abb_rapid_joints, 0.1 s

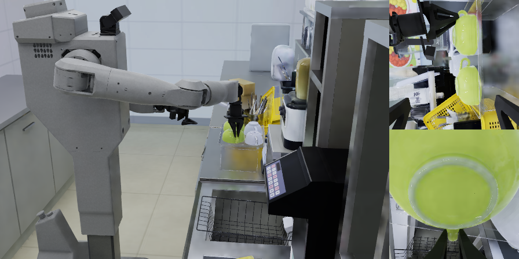R joints -79 4 96 57 11 -51 86, 617 199 194, 5 -17 -98, 98 21 1, 12. L joints -42 32 25 -123 -51 -25 6, 418 374 232, 89 -42 -14, -13 6 -99, 89. Torso joints -227. Base. Head 0 55. Camera 536 -1716 915, -6 94 -34, 100 6 0
T_ROB_R: MoveAbsJ [-79.3,4.2,96.1,57.1,11.2,-51.1,86.2], vmax, fine, tool0;
T_ROB_R: g_MoveTo 12.2;
T_ROB_L: MoveAbsJ [-41.7,32.5,24.7,-122.6,-50.5,-25.4,6.0], vmax, fine, tool0;
T_ROB_L: g_MoveTo 89.3;
Set_torso [-227.3];
Set_base [0.0,0.0,0.0];
Set_head [0.0,54.8];

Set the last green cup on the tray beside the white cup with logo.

T_ROB_R: MoveAbsJ [-79.3,4.2,96.1,57.3,11.1,-51.1,86.1], vmax, fine, tool0;
T_ROB_R: g_MoveTo 27.9;
T_ROB_L: g_MoveTo 89.7;
